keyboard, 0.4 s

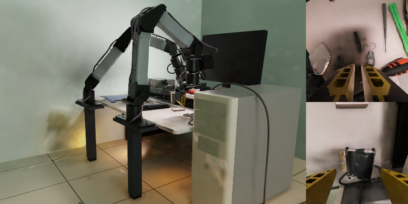R 179 215 1103, 5 100 -1, 94 -4 33, 94. L 190 193 1367, 40 92 4, 8 1 -100, 14. Camera 278, 0 19 98, 100 0 0

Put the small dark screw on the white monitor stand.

R> a1 s1 L> a1 r29 x1
